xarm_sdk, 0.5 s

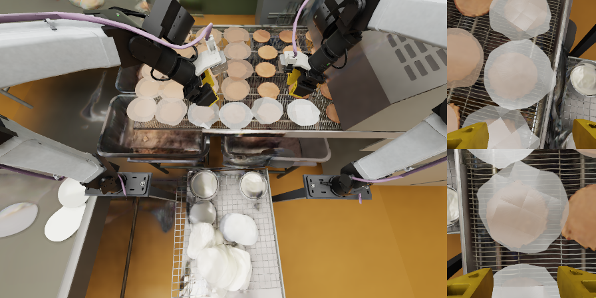R 304 -210 510, -1 37 -93, 100 -1 -2, 42. L 249 49 552, 12 -63 -77, -97 -26 5, 55. Camera -78 11 926, 36 1 -93, 1 -100 0
right.set_servo_cartesian([304.2, -209.7, 510.4, -179.0, -21.7, 89.1])
right.set_gripper_position(377)
left.set_servo_cartesian([249.4, 48.6, 551.6, 176.0, -39.8, -72.6])
left.set_gripper_position(496)

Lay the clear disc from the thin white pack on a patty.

right.set_servo_cartesian([304.3, -209.7, 510.2, -178.9, -21.7, 89.1])
right.set_gripper_position(379)
left.set_servo_cartesian([280.9, 87.8, 589.5, 179.3, -22.9, -84.6])
left.set_gripper_position(593)
